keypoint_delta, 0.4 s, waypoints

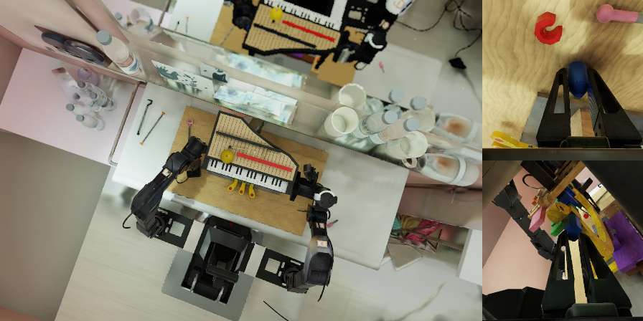R 123 1056 -6, -96 0 30, 21 70 68, 8. L -167 1205 57, 16 99 1, -7 0 100, 16. Camera 1296, 0 100 6, 100 0 0

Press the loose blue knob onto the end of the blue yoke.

R497501500501503502499497496 L501487499501500489499500514
